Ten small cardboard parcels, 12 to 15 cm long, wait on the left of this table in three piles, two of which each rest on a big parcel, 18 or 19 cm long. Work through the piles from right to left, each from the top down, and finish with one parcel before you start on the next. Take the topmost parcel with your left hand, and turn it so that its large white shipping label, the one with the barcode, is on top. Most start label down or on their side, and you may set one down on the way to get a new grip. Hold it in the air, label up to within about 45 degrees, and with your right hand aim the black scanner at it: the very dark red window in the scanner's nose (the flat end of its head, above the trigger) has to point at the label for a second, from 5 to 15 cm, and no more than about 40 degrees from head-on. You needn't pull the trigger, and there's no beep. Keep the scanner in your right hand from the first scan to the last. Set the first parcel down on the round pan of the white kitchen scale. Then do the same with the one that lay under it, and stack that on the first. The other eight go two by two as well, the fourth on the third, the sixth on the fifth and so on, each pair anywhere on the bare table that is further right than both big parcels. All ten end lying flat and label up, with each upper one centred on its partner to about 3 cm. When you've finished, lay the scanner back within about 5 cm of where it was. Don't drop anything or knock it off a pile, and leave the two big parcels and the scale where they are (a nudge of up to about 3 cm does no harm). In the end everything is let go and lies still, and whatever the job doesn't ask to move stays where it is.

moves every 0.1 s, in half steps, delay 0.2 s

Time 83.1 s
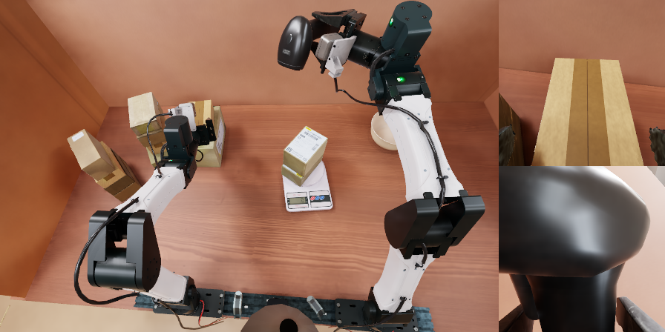C560 R526583383422494562521404518055 L442653383495534594600500505092

L507506530
L506506524
L508508521
L508514519
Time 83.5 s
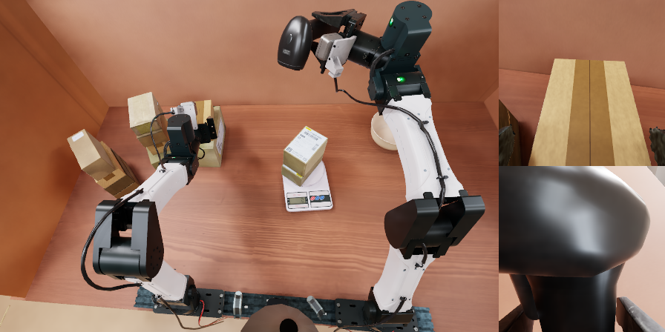C560 R526583383422494562521404518055 L442655385494534594600501506092

L507522515
L507524513
L507524511
L507526509
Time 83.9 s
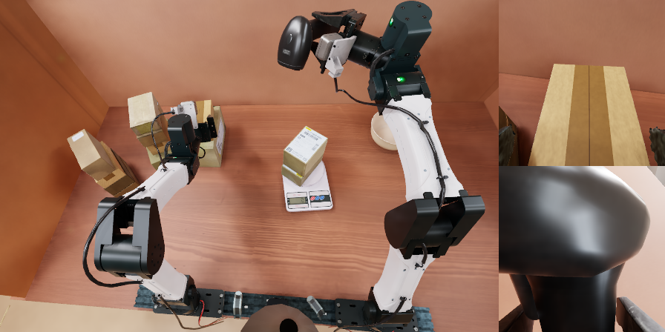C560 R526583383422494562521404518055 L442655387494532595600500506092

L507526509
L507524507
L507524507
L506520505
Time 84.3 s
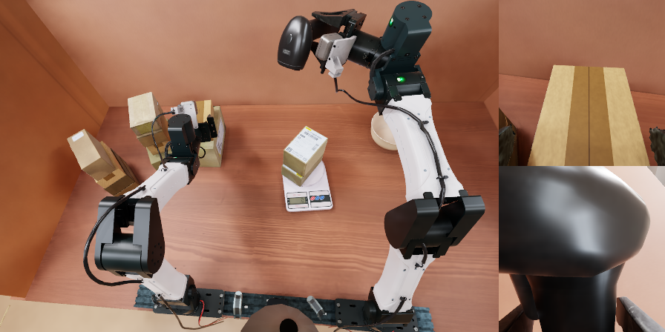C560 R526583383422494562521404518055 L442656387494532595600500506092

L506508503
L504500504
L502498502
hold
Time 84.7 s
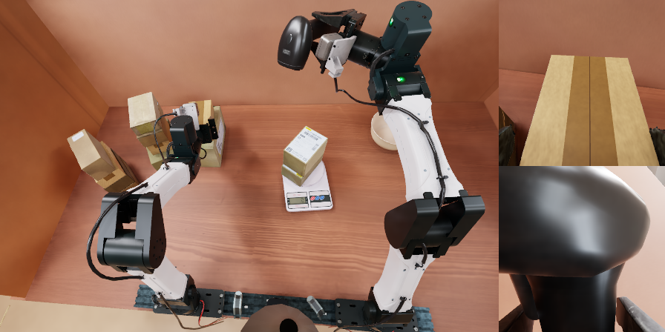C560 R526583383422494562521404518055 L442658387494534594600501506092

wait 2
L504526502502502500500
L508558501502506500500
L506566496496504500500
L505558490488504501500
L505522492494504501500
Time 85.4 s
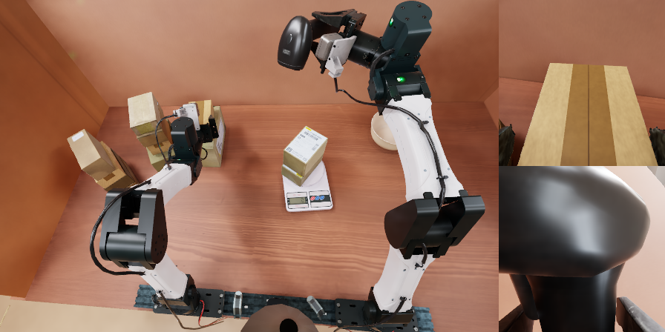C560 R526583383422494562521404518055 L442664388494531595600500506092

L505504494
L505504494
L505504494
L504502496
L504500496
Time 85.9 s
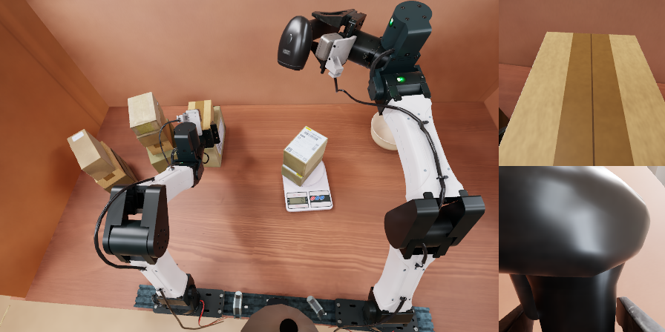C560 R526583383422494562521404518055 L442666388494533594600500506092

L504496498
L502496498500502500469
L500494500502500500469
L500494500502500500482
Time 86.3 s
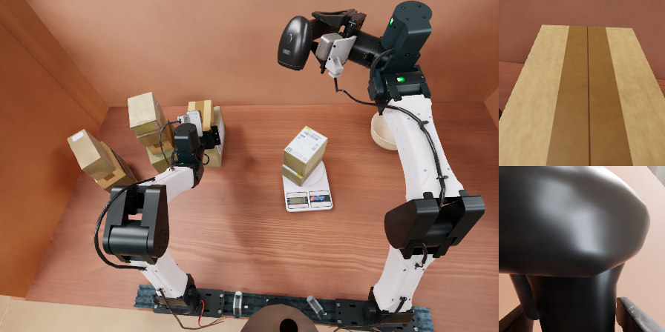C560 R526583383422494562521404518055 L443667388496533594600500505080

L500494500502500500482
L500494500502500500482
L500460500508500499490
L500426500514500499490
L500404498507494491490
L502388498499488484490
L502384500496480474490
